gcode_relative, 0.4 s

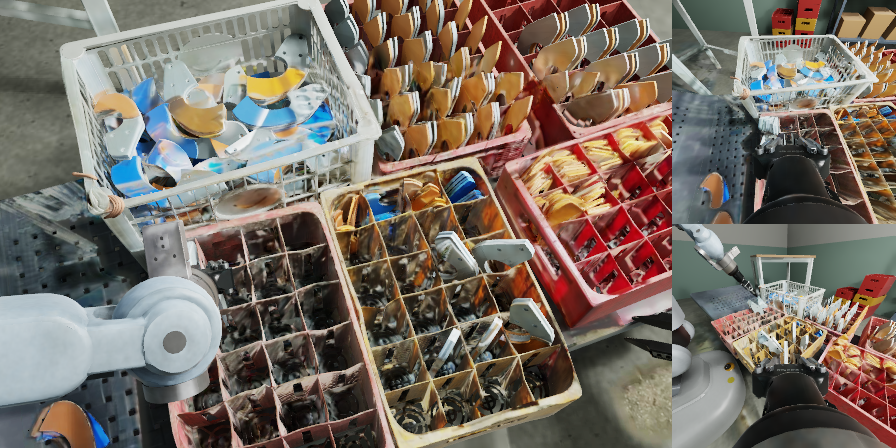R 325 -394 260, 45 69 -57, 84 -54 0, 30. L 458 160 235, 57 7 -82, 12 -99 0, 18. Camera 114 0 987, 47 -3 -88, -6 -100 0

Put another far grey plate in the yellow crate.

T1 G91 G1 X0.0 Y0.0 Z0.0 A0.0 B0.0 C0.0 S30.5
T2 G91 G1 X1.7 Y24.7 Z-9.8 A-0.2 B-0.3 C2.1 S16.6
